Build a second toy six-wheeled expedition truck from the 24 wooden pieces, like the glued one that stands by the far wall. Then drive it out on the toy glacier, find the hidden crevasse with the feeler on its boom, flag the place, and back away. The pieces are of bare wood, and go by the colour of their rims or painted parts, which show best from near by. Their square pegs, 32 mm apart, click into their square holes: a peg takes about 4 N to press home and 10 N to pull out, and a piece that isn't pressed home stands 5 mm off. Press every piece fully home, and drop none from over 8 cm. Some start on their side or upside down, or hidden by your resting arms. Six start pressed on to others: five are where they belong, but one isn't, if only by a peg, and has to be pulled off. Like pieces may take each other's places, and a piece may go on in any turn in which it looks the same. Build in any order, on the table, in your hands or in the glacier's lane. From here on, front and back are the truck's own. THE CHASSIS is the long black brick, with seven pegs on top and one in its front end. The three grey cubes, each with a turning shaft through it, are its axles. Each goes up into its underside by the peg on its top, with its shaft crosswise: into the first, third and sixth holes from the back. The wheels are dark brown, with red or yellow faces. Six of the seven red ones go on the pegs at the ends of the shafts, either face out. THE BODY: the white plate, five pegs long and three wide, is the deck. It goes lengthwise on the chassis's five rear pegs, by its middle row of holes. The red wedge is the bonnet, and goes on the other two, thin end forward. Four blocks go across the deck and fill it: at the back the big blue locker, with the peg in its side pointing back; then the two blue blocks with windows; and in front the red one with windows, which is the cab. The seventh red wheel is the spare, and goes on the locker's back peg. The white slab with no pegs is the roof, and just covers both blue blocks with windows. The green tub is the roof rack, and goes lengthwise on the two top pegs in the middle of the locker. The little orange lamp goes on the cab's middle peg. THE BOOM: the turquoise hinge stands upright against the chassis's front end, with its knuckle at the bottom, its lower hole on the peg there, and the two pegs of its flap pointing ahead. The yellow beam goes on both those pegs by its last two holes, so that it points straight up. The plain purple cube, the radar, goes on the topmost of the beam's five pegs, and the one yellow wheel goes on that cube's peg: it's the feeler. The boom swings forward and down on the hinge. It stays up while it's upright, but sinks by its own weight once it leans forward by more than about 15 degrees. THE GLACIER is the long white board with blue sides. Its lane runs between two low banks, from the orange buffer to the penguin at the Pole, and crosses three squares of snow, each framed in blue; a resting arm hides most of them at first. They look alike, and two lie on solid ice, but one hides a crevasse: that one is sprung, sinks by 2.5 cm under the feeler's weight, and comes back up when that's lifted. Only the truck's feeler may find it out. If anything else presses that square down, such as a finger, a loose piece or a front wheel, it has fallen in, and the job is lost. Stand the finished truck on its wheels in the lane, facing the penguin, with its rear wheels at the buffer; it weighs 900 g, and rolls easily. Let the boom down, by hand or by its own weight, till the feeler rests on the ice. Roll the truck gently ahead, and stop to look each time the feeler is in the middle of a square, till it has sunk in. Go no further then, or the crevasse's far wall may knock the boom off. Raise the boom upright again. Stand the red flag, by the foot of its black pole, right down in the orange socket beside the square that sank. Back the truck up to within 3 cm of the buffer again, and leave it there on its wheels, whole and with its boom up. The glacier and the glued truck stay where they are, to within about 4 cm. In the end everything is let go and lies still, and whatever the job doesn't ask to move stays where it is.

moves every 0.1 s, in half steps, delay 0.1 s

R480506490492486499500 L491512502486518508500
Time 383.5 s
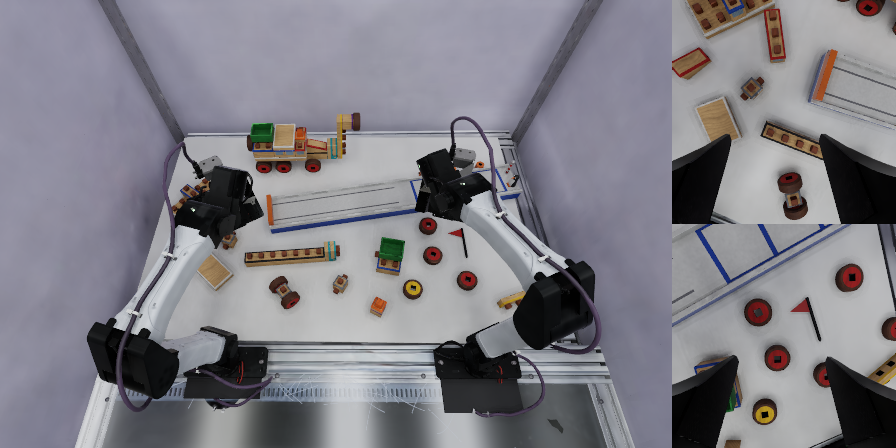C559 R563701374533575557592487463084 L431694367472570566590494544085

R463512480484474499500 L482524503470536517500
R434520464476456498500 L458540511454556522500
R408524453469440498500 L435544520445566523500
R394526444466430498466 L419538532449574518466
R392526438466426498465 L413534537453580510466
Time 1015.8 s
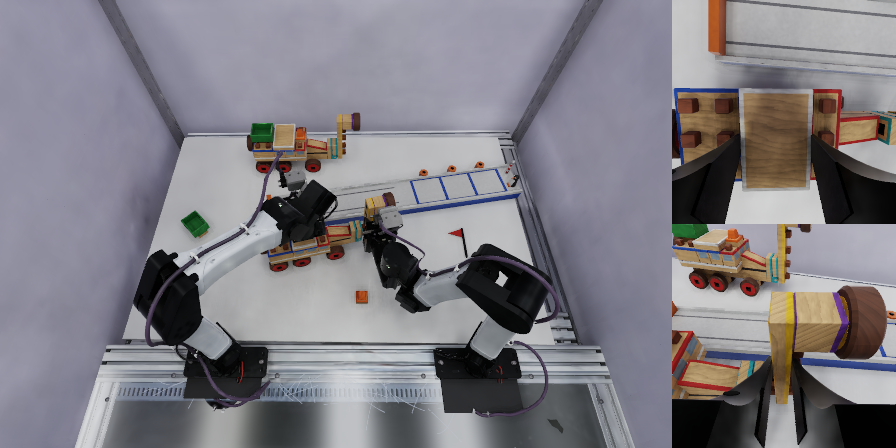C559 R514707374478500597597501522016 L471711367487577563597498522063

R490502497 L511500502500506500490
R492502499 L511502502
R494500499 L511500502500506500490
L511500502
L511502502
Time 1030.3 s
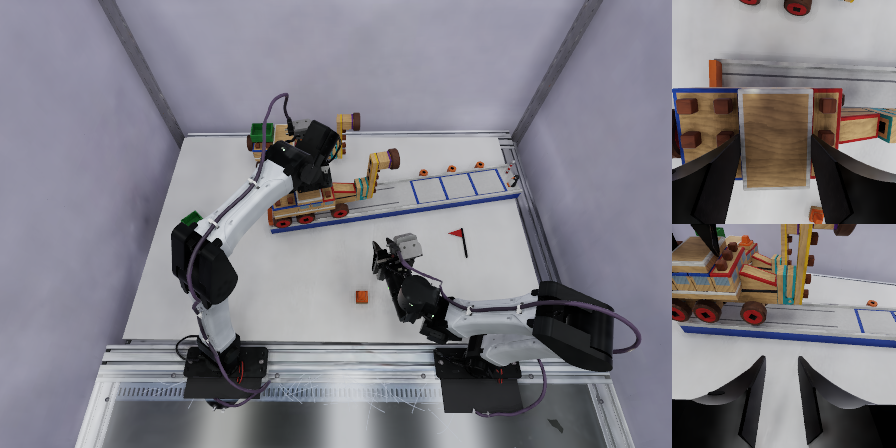C559 R519699352476499597597502524029 L475694391488576564598500519063

L511528534492510496490
L513526528492510496490
L513524525494508495490
L513524525494508492490
L511526524494506492490
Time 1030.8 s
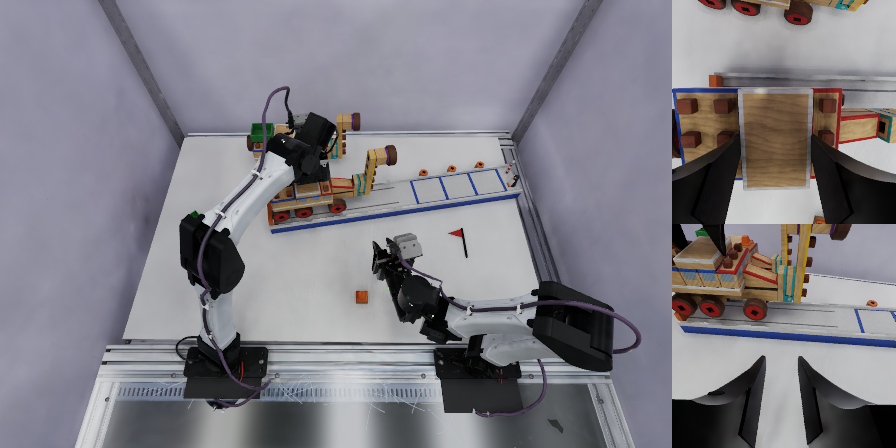C559 R519699352476499597597502524029 L474696397488577563598501518063

L511526524495506494490
L512526526495506494490
L513524525495506494490
L515520521497506492490
L515518514497506492490
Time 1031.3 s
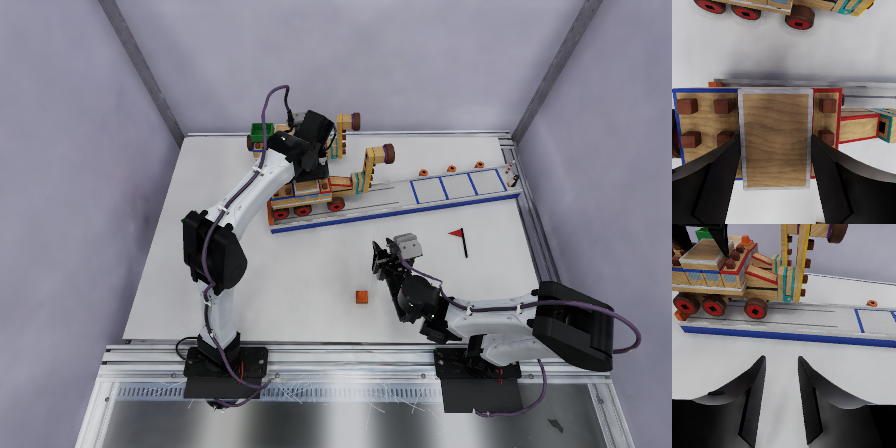C559 R519699352476499597597502524029 L473698400487577562598502518063

L516516511497506492490
L516516508494506492490
L515518506494506492490
L515516506495506494490
L510512503496504495490
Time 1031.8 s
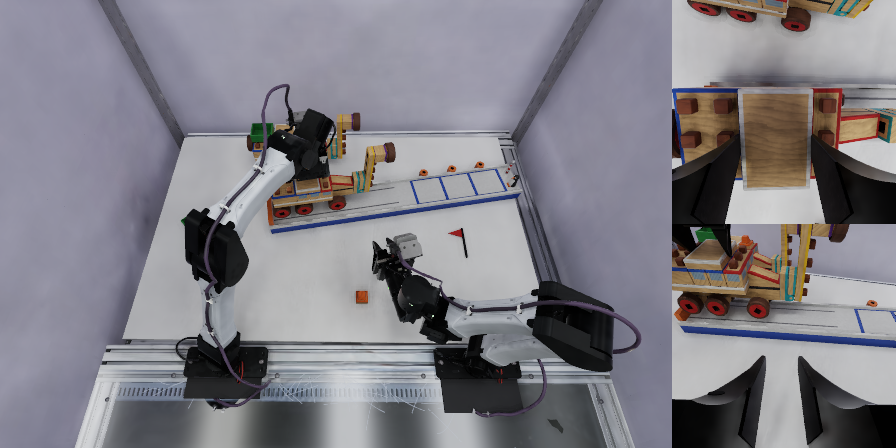C559 R519699352476499597597502524029 L474699401489578562599500517063

L507506500
hold
hold
hold
hold
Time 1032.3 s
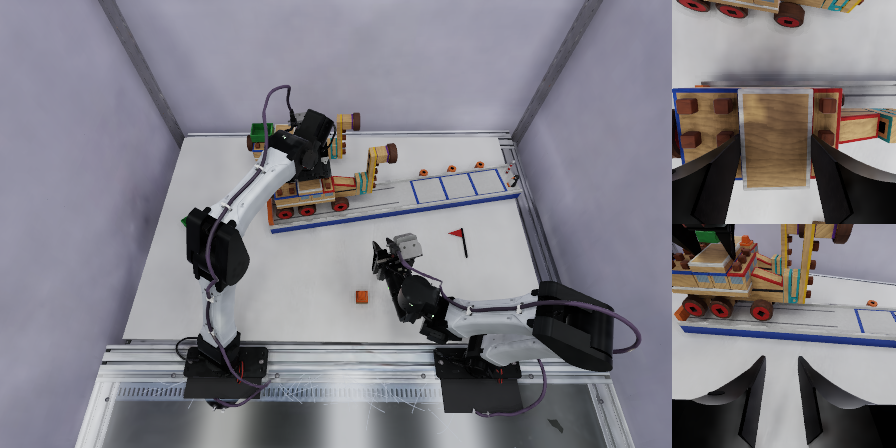C559 R519699352476499597597502524029 L475700402492579561599498515063

hold
L494506502
L490512503
L490512503
L492518499
L494526495
L496528491
L496528488
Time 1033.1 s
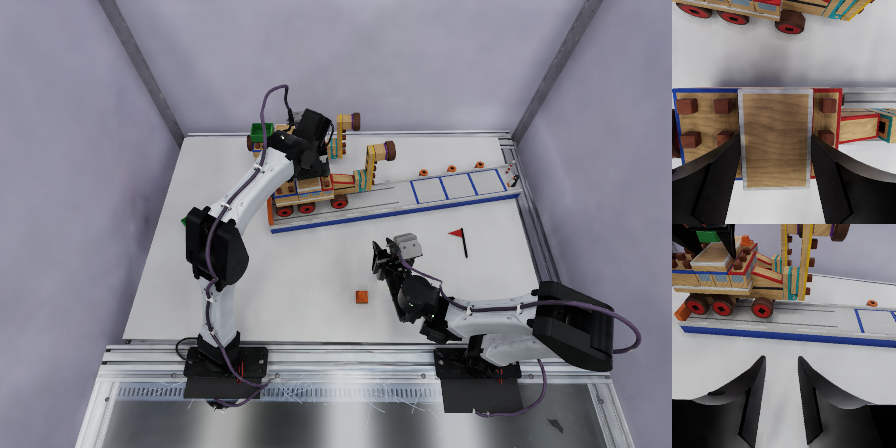C559 R519699352476499597597502524029 L474701403492578562599498516063

L497526490
L498520491
L498514491
L497512490
L497512490
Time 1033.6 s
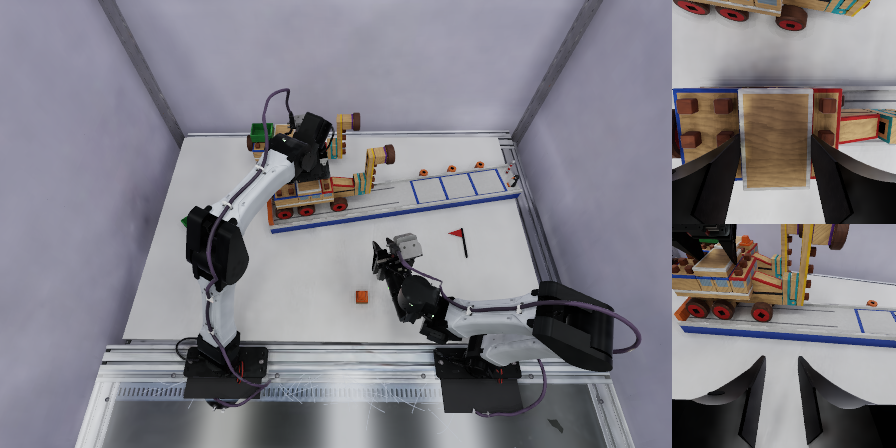C559 R519699352476499597597502524029 L474703403492578562599498515063

L497512490
L497512490
L497512490
L497512490
L497512490
L497512490
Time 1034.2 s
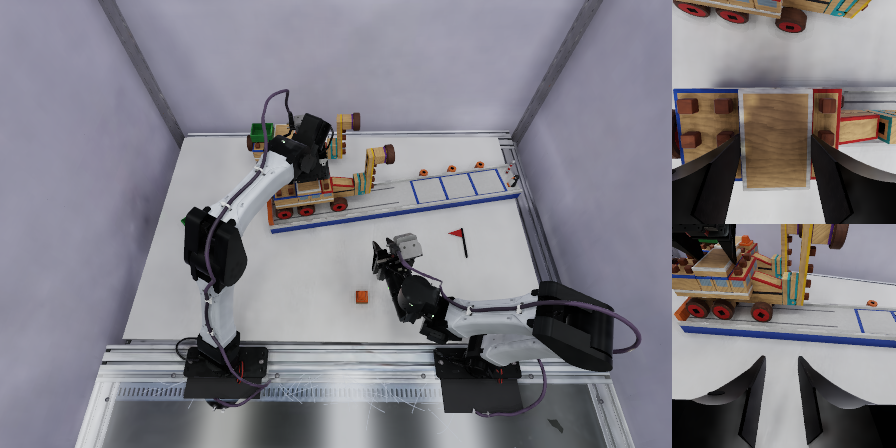C559 R519699352476499597597502524029 L474703403492577563599498515063

L498512491
L498512491
L500512490
L500512490
L500512490
L501512492
L501512492
L501512492
L501510492
L500510493
L500510493
L498510491
L500510493
L500510493
L498510494
R504540489477496472500 L492504499499500506490
R509580478456492443500 L485500504503500510490
R537574470434490427500 L491500502502500506490
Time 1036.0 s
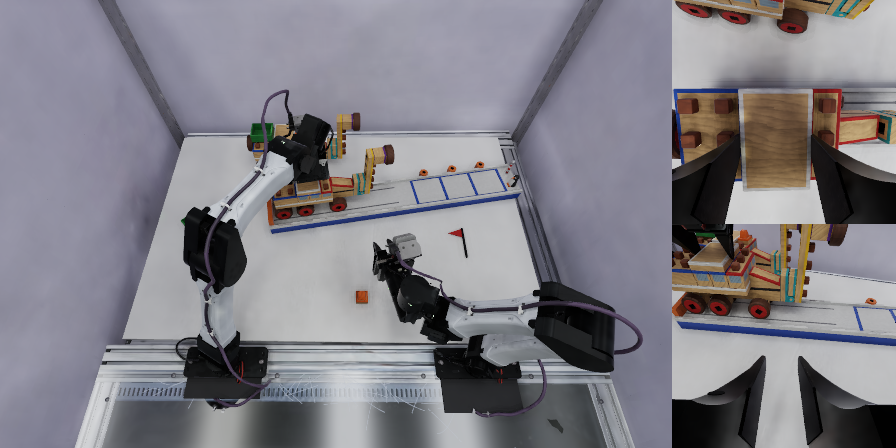C559 R520702352476504597597498524029 L474703403492577563599498515063

R560556463423492423500 L496500501501500504490
R594542463418496429500 L499500498500500500490
R624532463413500433500 L500500497
R641532458409504441500 L499500498500500500514
R643532451406504450500 L499500498500500500506
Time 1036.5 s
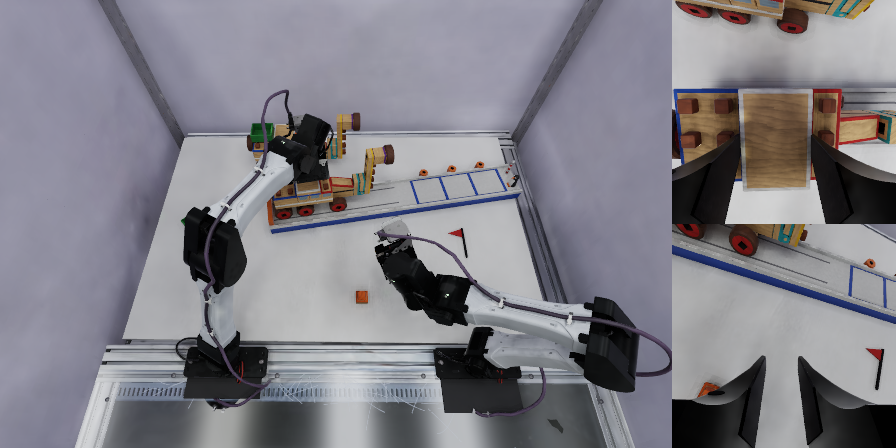C559 R528705349480544588592477533029 L474703403492577563599498515063

R630542444403504467500 L497496492498500501506
R614546438403502480500 L493486490499502506500
R595544454409504498500 L488478484497504510500
R579534472415506513500 L483470477496504511500
R565522494438512521500 L483450467494502512500
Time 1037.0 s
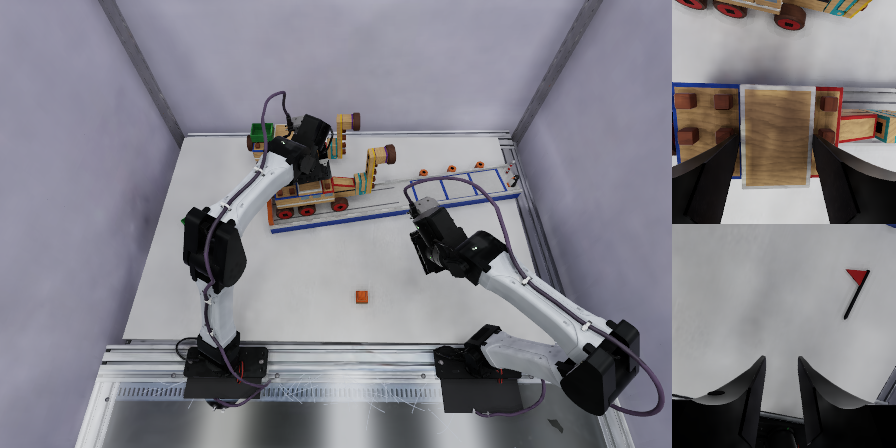C559 R552710345497584554593483533029 L474703402493578562598495518069

R554512512458516521500 L487426462497502512500
R526502511479508515500 L511426452501500512500
R506494508490500510500 L534440442504498512500
R494488505498496507500 L564476418505498514460
R494486505499496506500 L584496405508498514460
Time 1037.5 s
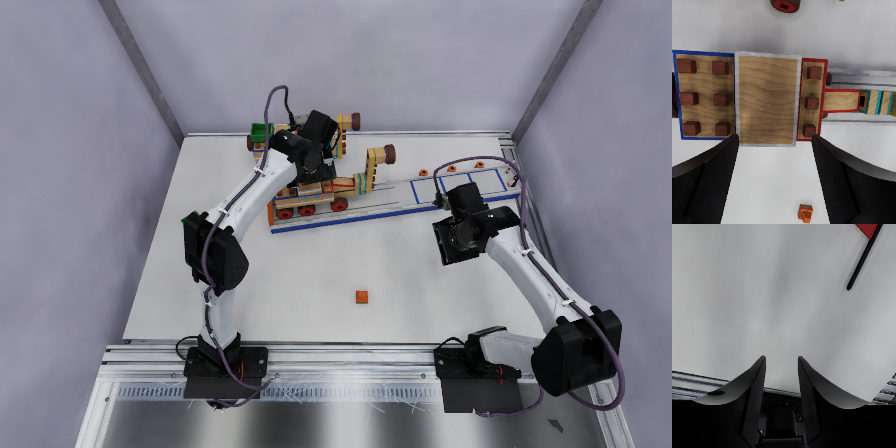C559 R562714346494594534597497525029 L480697394493581558598494520063

R496486508 L589512395511498514472
R498486507 L581526388514496515500
R498488507 L567536386516496515500
R501496504 L558540387522496513500
L549540389527500510500
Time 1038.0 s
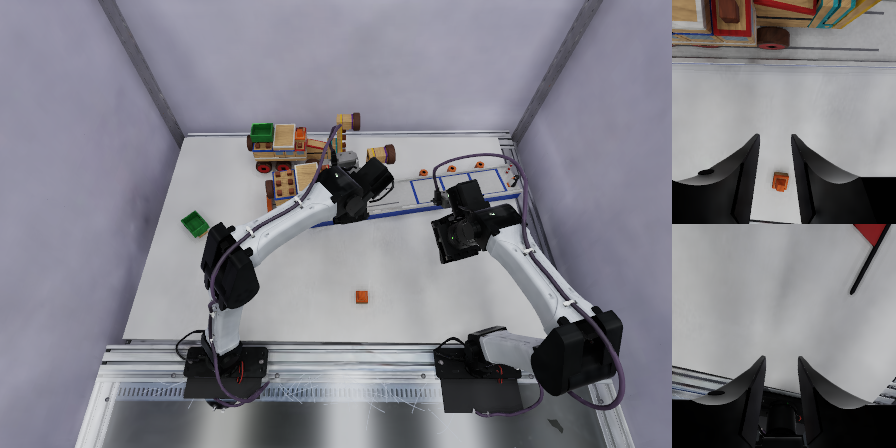C559 R561713346491594534596499527029 L502705369493581558599497516029

L549538391534502505500
L543542393537504500500
L541544395541506495500
L526554404540510493500
L519560414538512491500
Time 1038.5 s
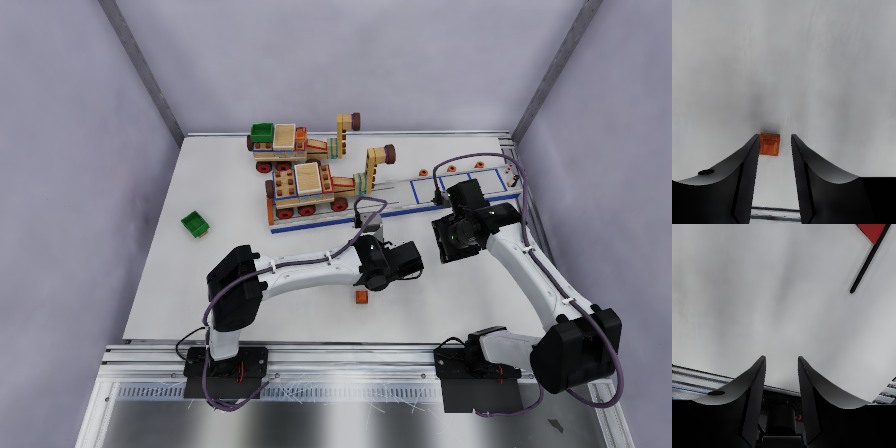C559 R561713346491594533596500527029 L512720340495575566599497510029

L495556454532512499500
L484548485526510505500
L485518514522506506500
L490496527522504506500
L499482526519506506500
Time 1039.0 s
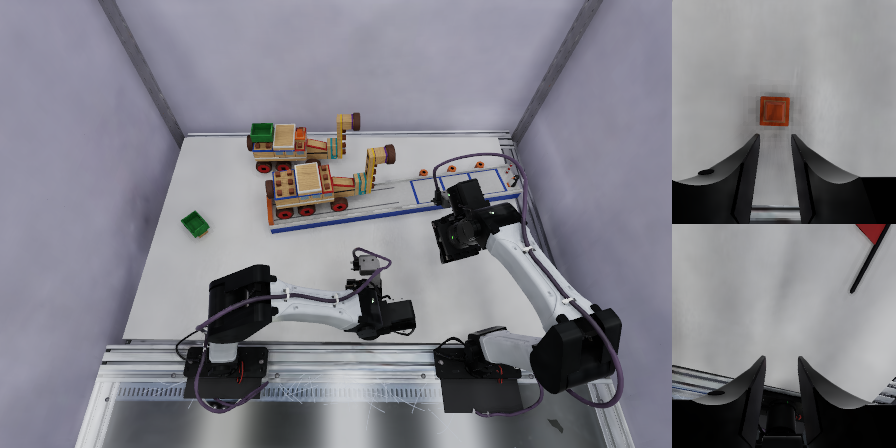C559 R561713346491594533596500527029 L510734327500571570600496504029

L496480525519506509500
L492480523518506511500
L489480523517506513500
L488482521517506513500
L490486517513504510500
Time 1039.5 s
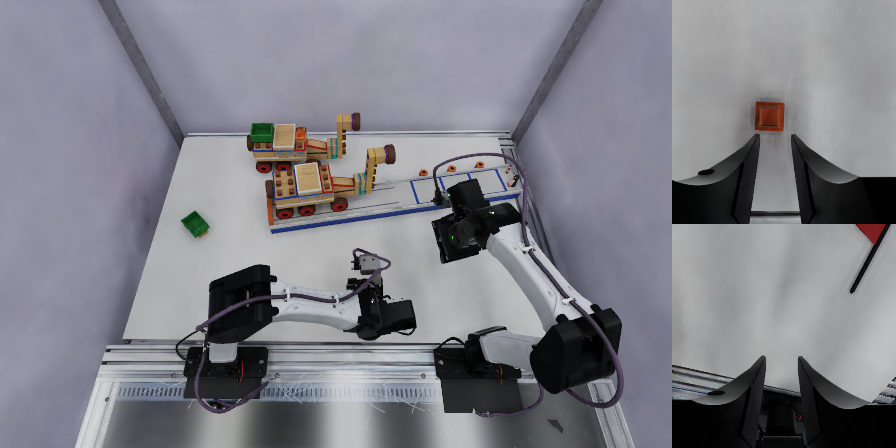C559 R561713346491594533596500527029 L511733328501568573600495503029

L492488513510502507500
L495492506505502504500
L497496502
hold
hold
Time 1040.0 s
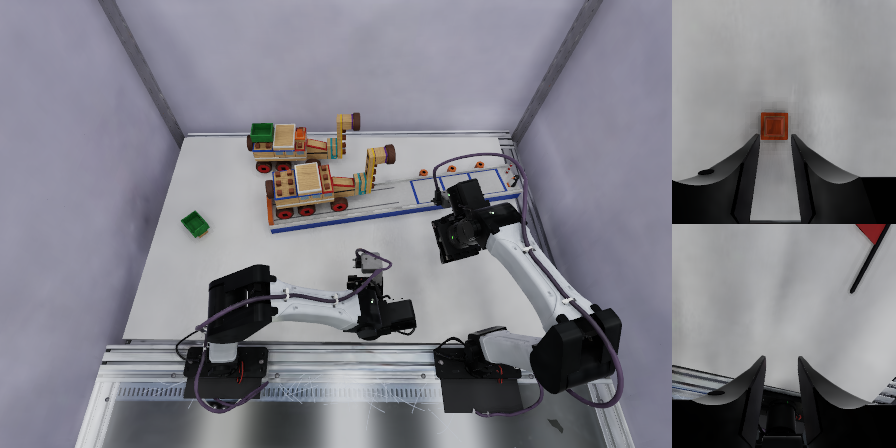C559 R561713346491594533596500527029 L510731330500564577600498501029

L499504498
L499504498
L499504498
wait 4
L501510504
L499518508
L498522511
L500522513
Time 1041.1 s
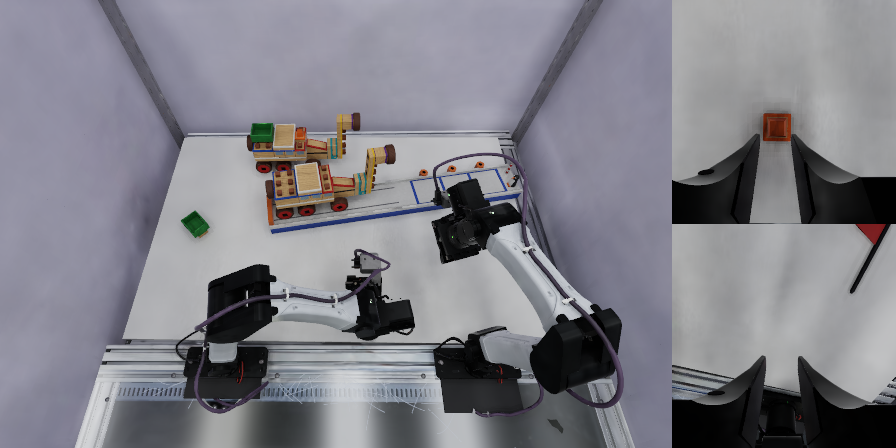C559 R561713346491594533596500527029 L509733331500564577600499501029

L504518509499504498500
L506518508
L508520507
L509520508
L509518508
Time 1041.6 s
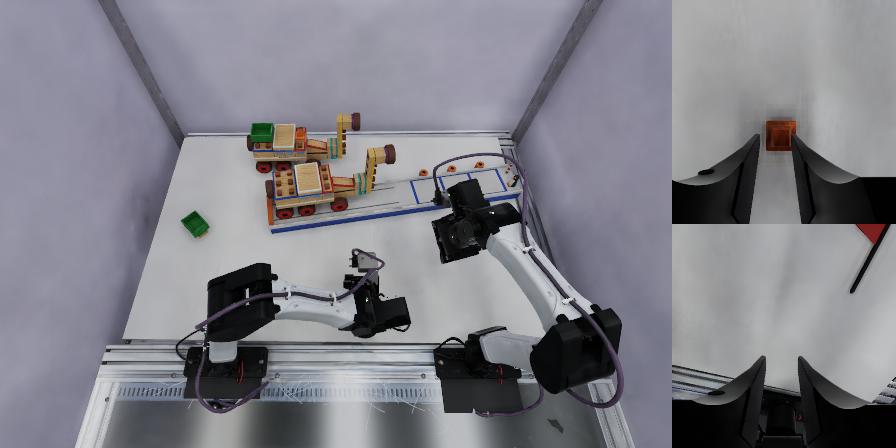C559 R561713346491594533596500527029 L509735333501564577600498501029

L506518505
L506516501
L504516499497502502495
L503516498495502504495
L502516499
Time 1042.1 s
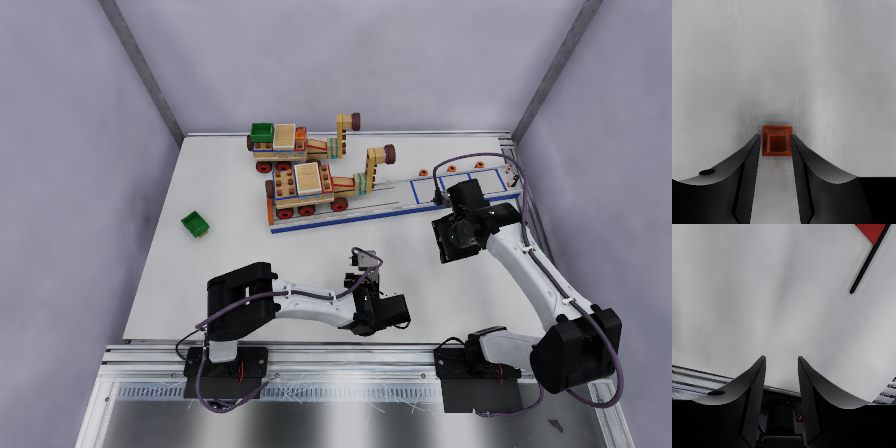C559 R561713346491594533596500527029 L510735334502563577600497500027

L502516499
L502514499
L502512499
L502508499500500503475
L503500500500500500475
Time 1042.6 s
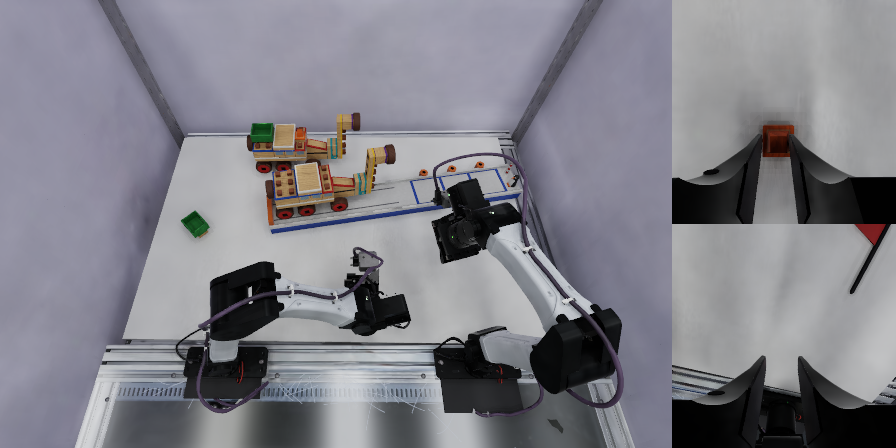C559 R561713346491594533596500527029 L509737334501565576600499500023

L503498500502500499481
L503496500502500499482
L503496500502498499482
L503496500
L503498500
L503496500
L503496500
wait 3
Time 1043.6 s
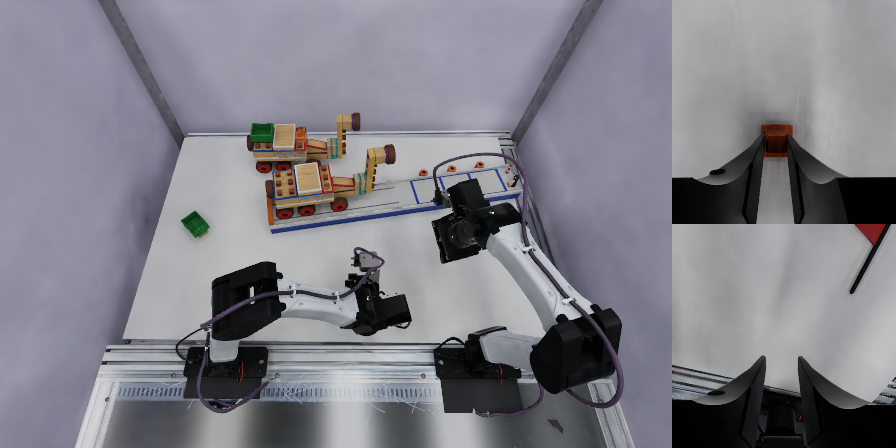C559 R561713347491594533596500527029 L510738334501565576600499500020

hold
L490476500499502506490
L480456500498502511490
L471416511497502510490
L465380521
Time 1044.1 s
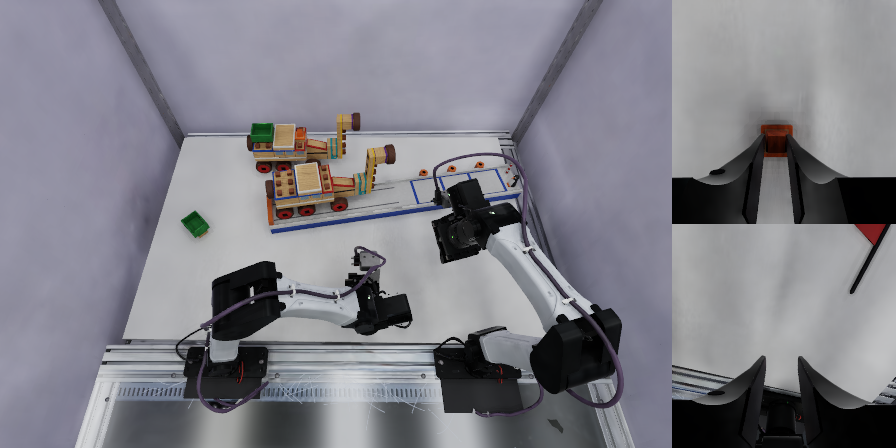C559 R561713347491594533596500526029 L509736334499565576600501500020

L448348541496500498490
L435334553495500496490
L418344561491500502490
L408360561487502510490
L403380564483504517490
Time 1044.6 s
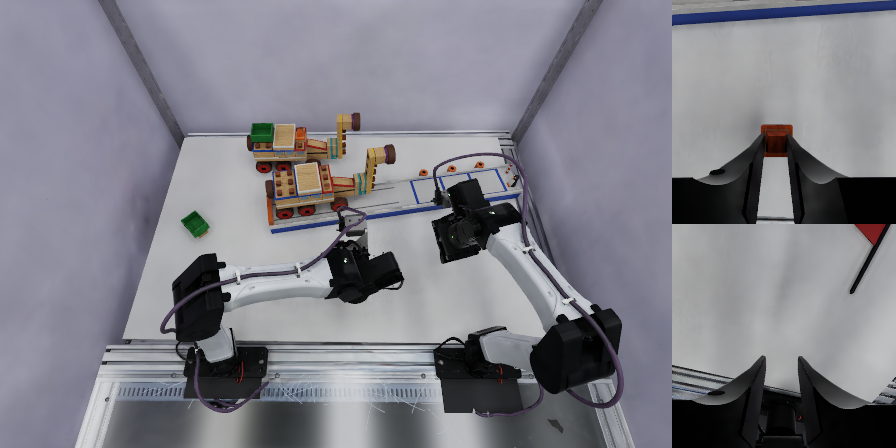C559 R561713347491594533596500527029 L501709344498565576600496506020

L401392568482504523490
L409410585479504525490
L418424598477504527490
L440460621478504524490
L460500634477506522490
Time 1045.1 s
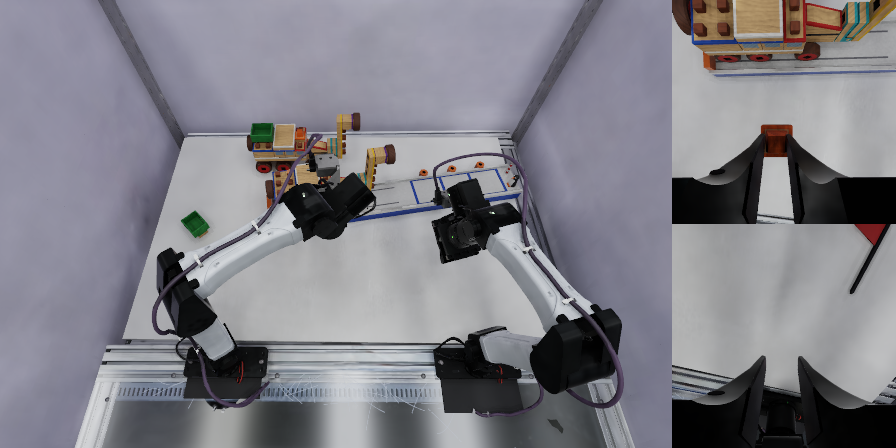C559 R561713347491594533596500527029 L485686365487568572599503514020

L484528629482508516490
L503532622488508507490
L521520612501508494490
L533508612512508486490
L539490606523508478490
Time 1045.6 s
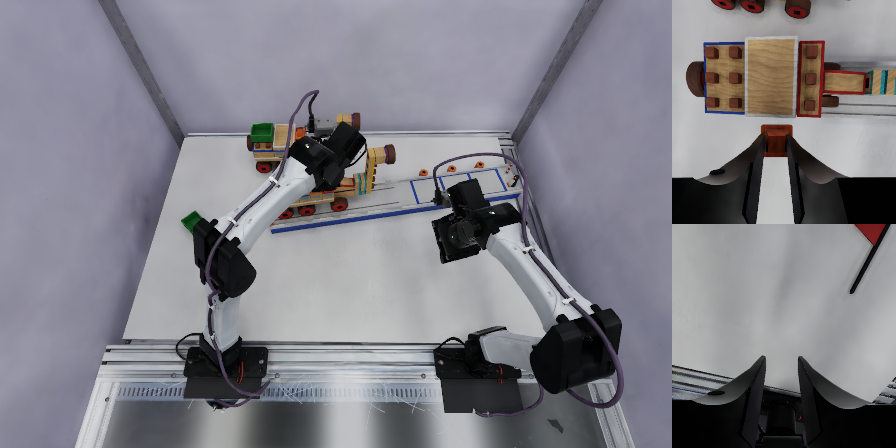C559 R561713347491594533596500527029 L481691390478572566597514518020

L546474603531506472490
L545470581531506472490
L541472562528506474490
L527496537518508484490
L515526516507508492490
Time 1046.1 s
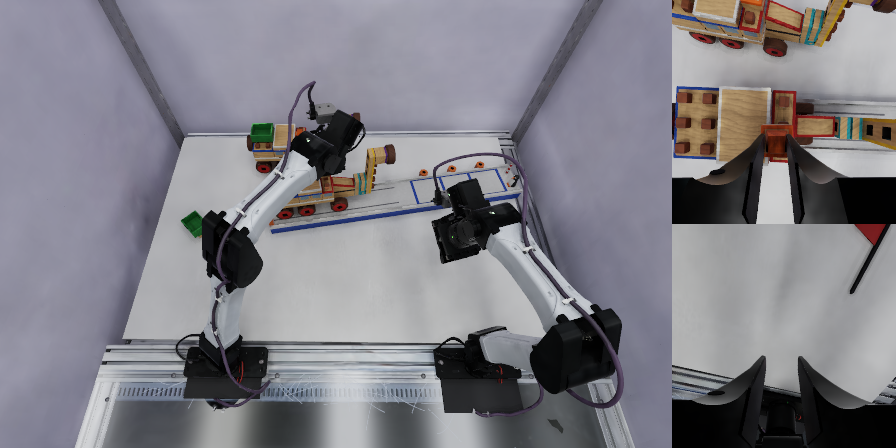C559 R561713347491594533596500527029 L486690404484565574598501519020

L506530505502508496490
L504508505504506495490
L506486508506506491490
L504482505504506492490
L504482505505506494490
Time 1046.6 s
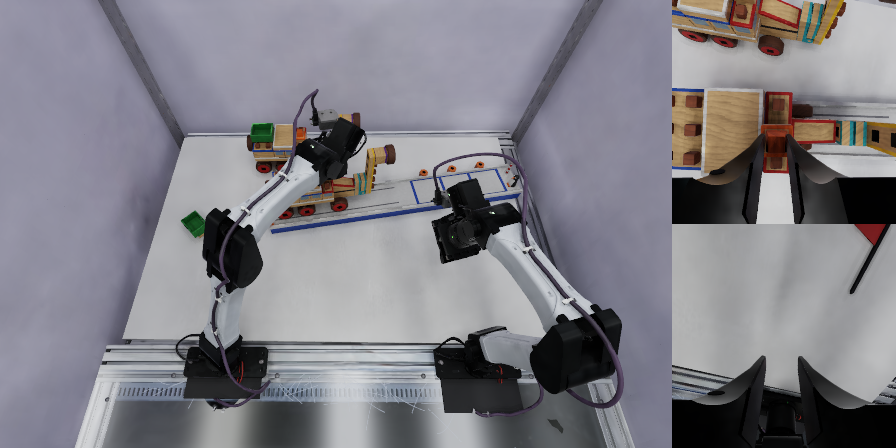C559 R561713347491594533596500527029 L486696404484566574598502519020

L504482505505506494490
L502482503505506494490
L503482500504504495490
L502480499504504495490
L503484500
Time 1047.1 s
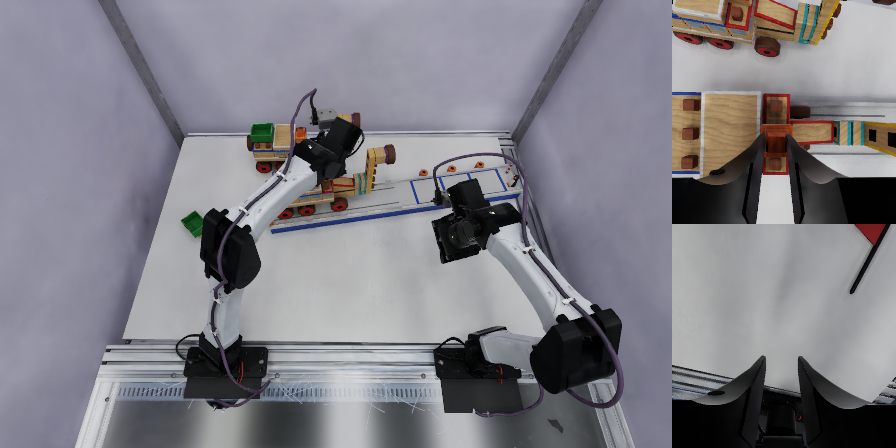C559 R561713347491594533596500527029 L487695405487565575599500517020

L501492502
hold
L500506500
L499506498
L499506498
L499506498
L499506498
L500506500
L500506500
L499506498
L499506498
L499506498
L500506500
L500504500
L500504500
L498510501
L495516504500498500490
L495518504
